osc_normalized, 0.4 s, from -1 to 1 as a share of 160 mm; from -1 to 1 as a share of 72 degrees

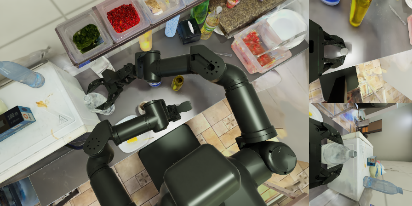R 502 221 253, 0 95 -31, 100 0 0, 79. L 257 -150 14, -7 -41 -91, -99 17 0, 33. Camera 238 29 1006, 14 -8 -99, -51 -86 0

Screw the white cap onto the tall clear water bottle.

[0.005, -0.004, 0.006, 0.001, -0.001, -0.001, -0.37, -0.057, 0.114, 0.355, 0.018, 0.038, -0.002, 0.54]
